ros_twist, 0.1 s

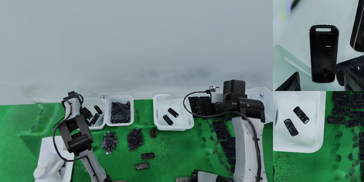R 274 -273 306, 49 1 -87, -1 -100 -1, 98. L 369 403 52, 0 2 -100, 74 -67 -1, 51. Camera -55 77 884, 62 -2 -78, -4 -100 -1

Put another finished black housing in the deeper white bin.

right_twist: {linear: {x: 0.000, y: 0.000, z: 0.000}, angular: {x: 0.00, y: 0.00, z: 0.00}}
right_gripper: {position: 0.098}
left_twist: {linear: {x: -0.125, y: -0.199, z: 0.114}, angular: {x: 0.22, y: -0.04, z: -1.06}}
left_gripper: {position: 0.059}
